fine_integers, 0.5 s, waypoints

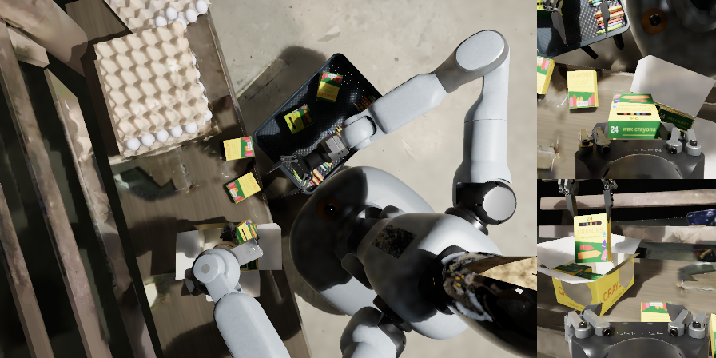R 411 67 116, 29 91 -31, 95 -32 -3, 85. L 391 251 211, -1 -15 -99, -90 44 -6, 67. Camera 404 111 1242, 3 -4 -100, -78 -63 0
41092,6670,11607,-17109,-11972,-12146,8471,39114,25147,21051,16071,-25969,1876,6689

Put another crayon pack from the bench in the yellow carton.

45061,4970,7030,-21636,-14159,-8736,8606,38044,33221,20528,12486,-30696,-1143,5038
